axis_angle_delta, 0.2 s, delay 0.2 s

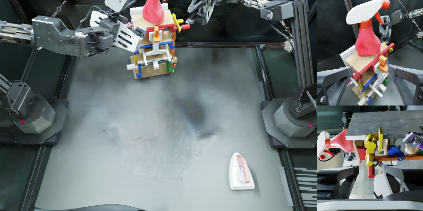R 327 -91 244, -68 73 3, -5 0 -100, 39. L 149 90 343, 80 -45 -39, -54 -83 -15, 60. Camera -428 0 810, 54 2 -84, 2 -100 -1

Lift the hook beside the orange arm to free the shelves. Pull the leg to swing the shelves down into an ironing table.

right position: 0.0 0.0 0.0; rotation: -0.49 0.84 0.23 0.1; gripper: 3.9
left position: -1.0 -3.2 -4.5; rotation: -0.21 -0.29 0.93 19.5; gripper: 6.1
